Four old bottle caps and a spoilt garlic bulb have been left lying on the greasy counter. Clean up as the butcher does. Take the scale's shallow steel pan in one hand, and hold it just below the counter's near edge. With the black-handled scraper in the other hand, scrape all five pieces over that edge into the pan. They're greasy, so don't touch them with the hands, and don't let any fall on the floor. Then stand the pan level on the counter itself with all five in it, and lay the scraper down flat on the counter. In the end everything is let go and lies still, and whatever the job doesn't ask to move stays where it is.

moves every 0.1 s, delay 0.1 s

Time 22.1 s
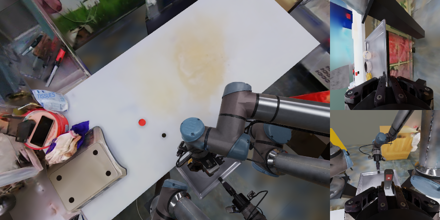C581 R543670211532578446415499448026 L583731179449559562537580454007

R485497519
R492498510
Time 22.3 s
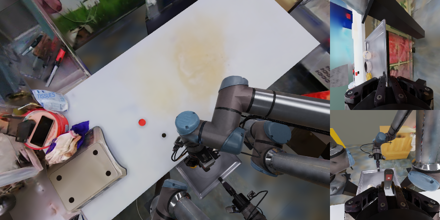C581 R541670215532578446415499448026 L583731179449559562537580454007

R496499505
R498499502
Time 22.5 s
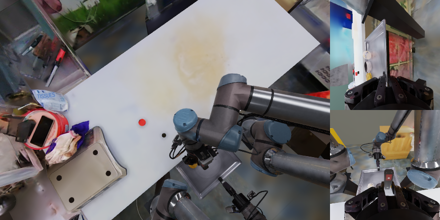C581 R540670216532578446415499448026 L583731179449559562537580454007

hold
hold
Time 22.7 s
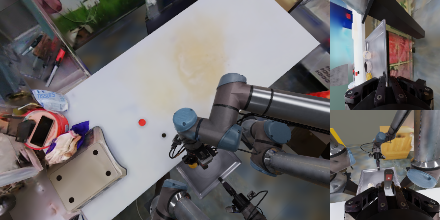C581 R540670216532578446415499448026 L583731179449559562537580454007

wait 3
R491501506501497501490
R481502512502494502490
R461505525504487503490
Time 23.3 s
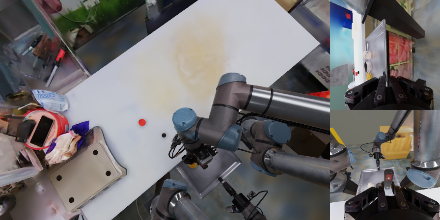C581 R539669217532578447415499447026 L583731179449559562537580454007

R444506535505481504490
R427508546507476505490
